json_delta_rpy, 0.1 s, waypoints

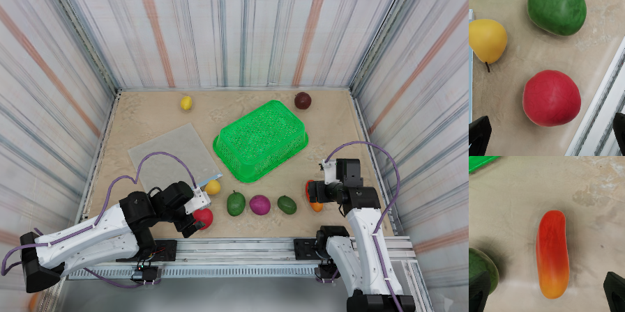R 177 -295 125, 47 7 -88, 11 -99 -2, 85. L 99 129 118, 24 -43 -87, -87 -49 0, 94. Camera -165 3 956, 49 0 -87, -1 -100 0

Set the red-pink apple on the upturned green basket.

{"right": {"rotation": {"roll": 0.2, "pitch": 0.2, "yaw": 0.8}, "grip": 0.88}, "left": {"position": {"x": 4.0, "y": -8.1, "z": -42.2}, "rotation": {"roll": -0.3, "pitch": 0.0, "yaw": 0.2}, "grip": 1.00}}
